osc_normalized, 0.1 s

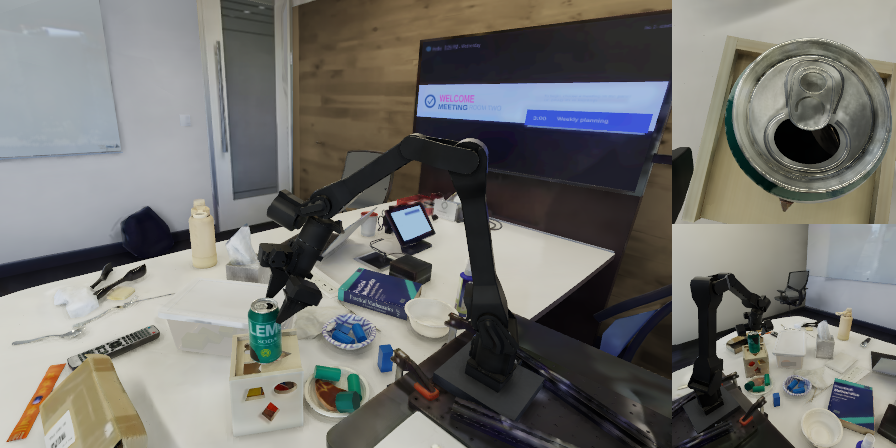R 346 222 244, 16 48 -86, 94 -34 -2, 85. Camera -179 566 636, 68 -65 -33, -68 -73 4

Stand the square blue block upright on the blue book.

[-0.006, -0.017, 0.028, 0.000, 0.000, 0.000, -0.98]
